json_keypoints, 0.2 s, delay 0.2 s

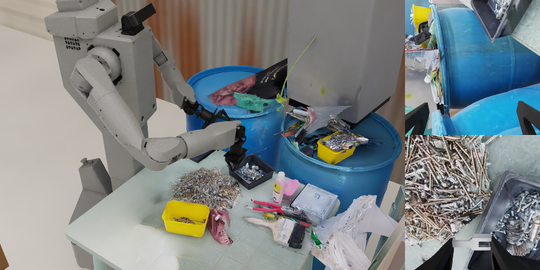R 560 30 95, 0 0 -100, 26 96 -1, 37. L 444 252 163, 93 0 -37, -37 1 -93, 89. Camera 949 -1442 1317, -29 77 -56, 94 35 0
{"right": {"points": [560.4, 30.9, 214.7, 552.2, 2.7, 94.9, 567.4, 58.1, 94.6]}, "left": {"points": [332.7, 252.1, 207.3, 423.9, 252.4, 112.2, 464.3, 251.8, 213.2]}}

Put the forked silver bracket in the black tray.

{"right": {"points": [591.7, 79.3, 211.4, 584.9, 53.1, 91.6, 598.5, 104.4, 91.3]}}
